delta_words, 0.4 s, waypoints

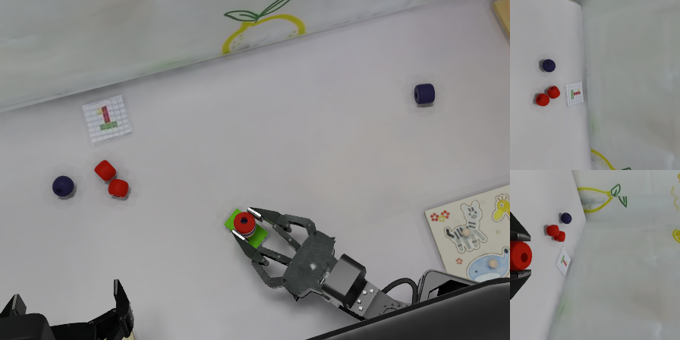R -8 845 89, -82 17 55, 56 0 83, 28. L -215 755 12, -11 60 79, 99 0 14, 107. Camera 928, 0 98 19, 100 0 0

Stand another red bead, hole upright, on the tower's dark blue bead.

R left 1 tipaway 0 open 19
